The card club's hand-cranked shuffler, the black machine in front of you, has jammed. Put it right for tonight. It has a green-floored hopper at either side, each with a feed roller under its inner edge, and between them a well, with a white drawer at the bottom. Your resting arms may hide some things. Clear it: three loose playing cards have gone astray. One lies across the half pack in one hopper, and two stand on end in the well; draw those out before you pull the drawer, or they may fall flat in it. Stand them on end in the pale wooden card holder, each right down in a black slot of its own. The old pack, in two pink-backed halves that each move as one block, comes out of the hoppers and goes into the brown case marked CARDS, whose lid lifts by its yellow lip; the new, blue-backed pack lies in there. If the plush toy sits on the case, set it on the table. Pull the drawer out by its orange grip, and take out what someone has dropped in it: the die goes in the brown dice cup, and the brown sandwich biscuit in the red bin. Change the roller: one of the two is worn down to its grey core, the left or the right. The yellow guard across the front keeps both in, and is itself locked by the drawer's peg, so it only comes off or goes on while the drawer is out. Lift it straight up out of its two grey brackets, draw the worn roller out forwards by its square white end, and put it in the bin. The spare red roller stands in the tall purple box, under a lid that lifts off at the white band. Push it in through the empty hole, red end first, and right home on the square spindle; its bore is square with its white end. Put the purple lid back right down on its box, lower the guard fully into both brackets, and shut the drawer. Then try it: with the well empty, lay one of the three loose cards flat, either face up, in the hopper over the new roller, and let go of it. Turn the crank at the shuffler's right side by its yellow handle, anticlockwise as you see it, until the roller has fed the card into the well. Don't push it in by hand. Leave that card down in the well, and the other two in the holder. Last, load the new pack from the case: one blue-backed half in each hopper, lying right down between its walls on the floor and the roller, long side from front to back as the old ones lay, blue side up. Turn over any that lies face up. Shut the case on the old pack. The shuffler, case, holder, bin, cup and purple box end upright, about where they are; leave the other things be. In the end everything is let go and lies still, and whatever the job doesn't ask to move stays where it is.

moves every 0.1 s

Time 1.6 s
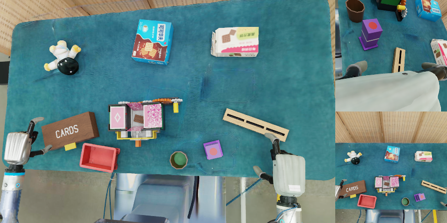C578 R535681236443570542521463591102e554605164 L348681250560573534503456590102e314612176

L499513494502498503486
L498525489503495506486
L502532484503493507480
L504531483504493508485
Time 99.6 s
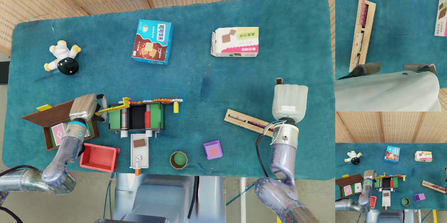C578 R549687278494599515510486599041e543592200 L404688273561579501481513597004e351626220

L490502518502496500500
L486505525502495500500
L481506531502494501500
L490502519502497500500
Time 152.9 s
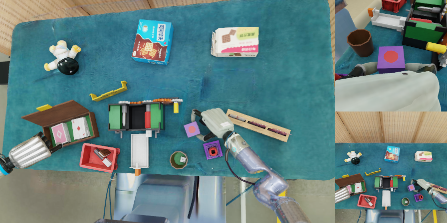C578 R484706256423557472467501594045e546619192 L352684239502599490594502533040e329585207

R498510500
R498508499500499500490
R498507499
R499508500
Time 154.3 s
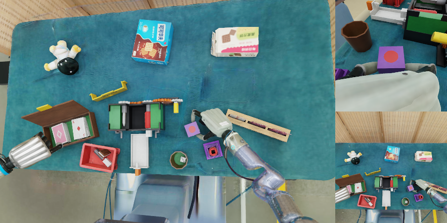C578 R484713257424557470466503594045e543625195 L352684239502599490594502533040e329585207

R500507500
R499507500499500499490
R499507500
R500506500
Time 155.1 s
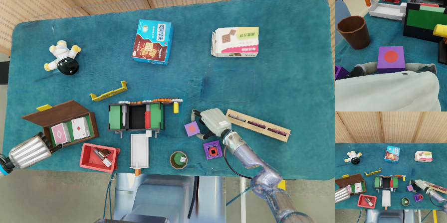C578 R483717257424557470466503594045e541627195 L352684239502599490594502533040e329585207

R500500500
hold
hold
hold
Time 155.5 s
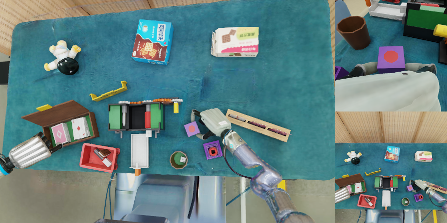C578 R483717257424557470465504594045e541627196 L352684239502599490594502533040e329585207

hold
R501500500500500500528
R500500500500500500528
R500500500500500500515
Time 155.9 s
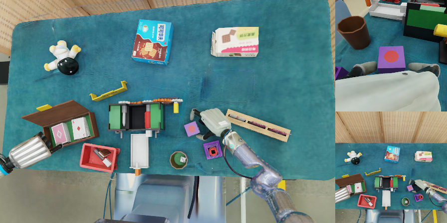C578 R483717257424557470466504594061e541627196 L352684239502599490594502533040e329585207

hold
hold
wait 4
R500486500
R500471500
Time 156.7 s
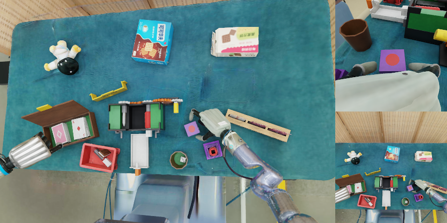C578 R483713256424557469465504593061e543623195 L352684239502599490594502533040e329585207

R503456501501501501488
R505450499500502500488
R512463489500503500489
R519479479501504501494
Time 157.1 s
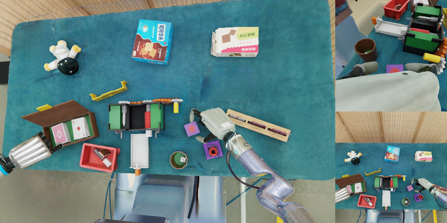C578 R486696253423557471467502594050e549609190 L352684239502599490594502533040e329585207

R522487473500504502500
R514490484500503502500
R514494483500503501500
R516495477501503501500
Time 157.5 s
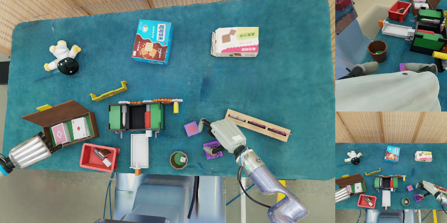C578 R492692245421556476471501596049e552605181 L352684239502599490594502533040e329585207

R518497477501503501500
R513497481500503501500
R508497488
R505504493500501501495
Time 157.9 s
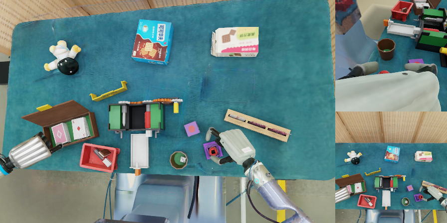C578 R497691239420555478474500597048e554603175 L352684239502599490594502533040e329585207

R504509494500501501495
R503510494
R502508496
R502507497
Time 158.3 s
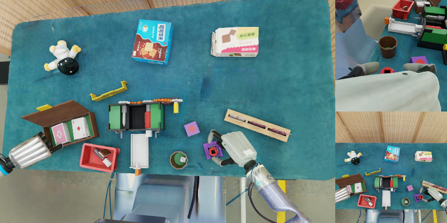C578 R499694237419555479475500597045e554606175 L352684239502599490594502533040e329585207

R502507496
R502507496
R502507496500501501500
R501505498
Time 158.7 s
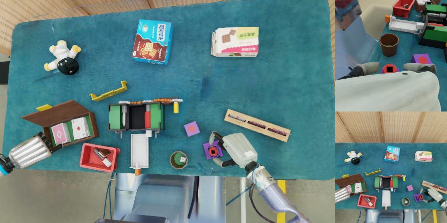C578 R500696236419555480475499597045e553608174 L352684239502599490594502533040e329585207

R500502499
hold
hold
R499507498500499500500 L509495496505505498494
R499514497500498500500 L519490492509509496494
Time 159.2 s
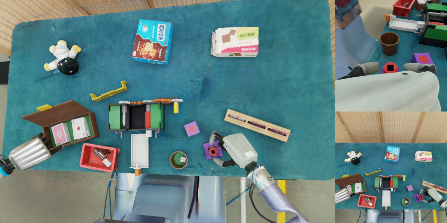C578 R500698236419555479475499597045e553610174 L354682238502600495596499529040e328585207

R498515497 L525488489509512493500
R498513499 L527487489510513492500
R499507500500499500471 L527487489511513493500
R499502500500499500471 L527488488511513493500
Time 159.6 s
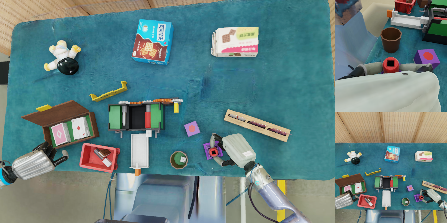C578 R499703235419555478473500596029e553614175 L365677234512599510599487509039e326590206

R499500500500500500488 L527487488511514493500
R500501500500500500488 L527487488511514493500
R500500500500500500488 L527487489511514493500
L526488488511513493500
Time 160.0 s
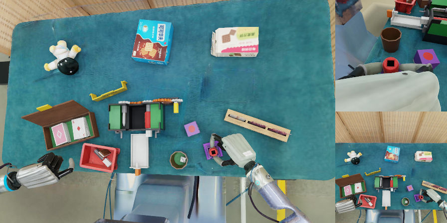C578 R499703235419555478473499596029e553613175 L376672229524594523597478485039e326594207

R500488500 L526488488511513493500
R499476500 L526488488510514493500
R501468501 L525488489511514494500
R502465501 L525488490511513494500
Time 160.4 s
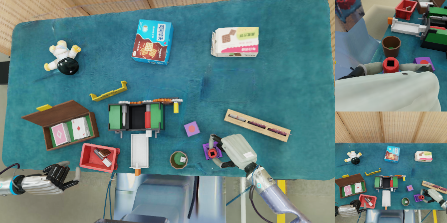C578 R499692235419554477473500596029e554605174 L387667224538587532589475463039e328598209

R502477501 L516493493506508496500
R502477501 L516492493506508496500
R501469499 L520490491509511495500
R502476502 L516492493507509496500
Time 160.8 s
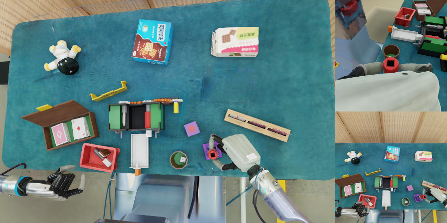C578 R499682235419555478473499596029e553594174 L394663221547581535582474449039e330600212

R490483500497499505490 L517492493507509496500
R477481497492498511490 L522489491510512494500
R469482496492497513490 L526487489511514493500e508505508
R468487496492497514490 L526487488511514494500e509503508
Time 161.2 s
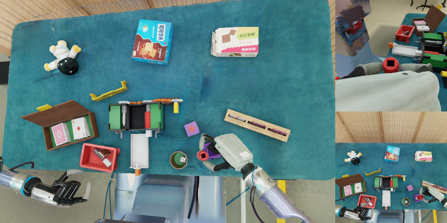C578 R490674234412538471471505596029e552591178 L403658217560571537570477432039e334601215

R480494497495498509490 L515493493507508497500
R480493498495497509490 L516493493506508496495
R473490497491497513490 L523490491510512494495
R479493497495497508490 L517493494507509496500
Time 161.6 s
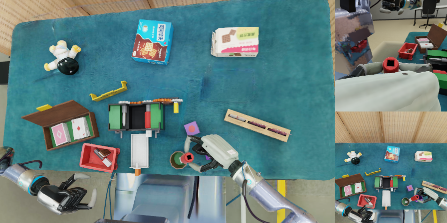C578 R480671233408521465467510594029e551594183 L411655214569563536558481421034e338602218

R480494498495498508490 L518503500504505498500
R472490497492498514490 L525509503504505498500
R480493498495498509490 L518505503503504498500
R480494498495498508490 L506501501
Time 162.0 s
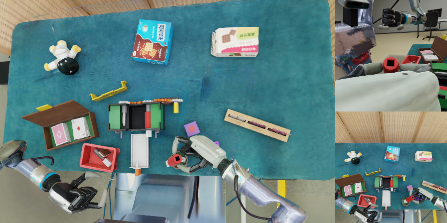C578 R471668232408504462463513592029e550598187 L418657214573559534553483417034e342604221

R472490497491498513490
R480493497495498510490
R481493498495498509490
R473491498491497513490
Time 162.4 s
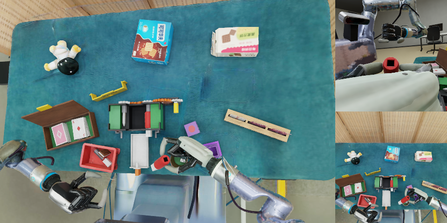C578 R461664231410484460458516589029e549603191 L418657214573559534553483417034e342605221

R479492498495498509490
R480493498495498509490
R473490498492498513490
R479493497495498509490
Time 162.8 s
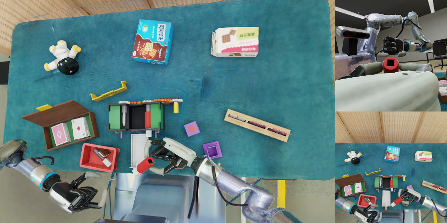C578 R452661230415467459452517586029e546610196 L418657214573559534553483417034e342605221

R484494499495499508490
R482493500494499509490
R481493497495498509490
R487495499497499506490
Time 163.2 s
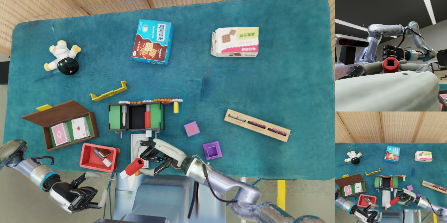C578 R445658229420454461449518584029e543616198 L418657214573559534553483417034e342605221

R490496500497499505490
R491496500497500505490
R492497500498500504490
R493497500498500503490
